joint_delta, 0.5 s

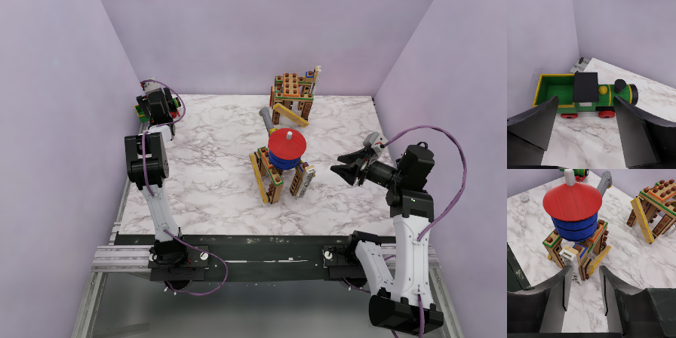R joints -13 39 50 -35 -61 -22, 215 -204 298, 62 75 -21, 77 -63 1, 40. L joints 8 125 82 32 -18 -3, 603 450 138, 88 45 -18, 45 -89 0, 76. Camera -161 69 939, 48 -3 -87, -1 -100 2

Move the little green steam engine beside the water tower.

R500500500500500500499 L505563541520501503501
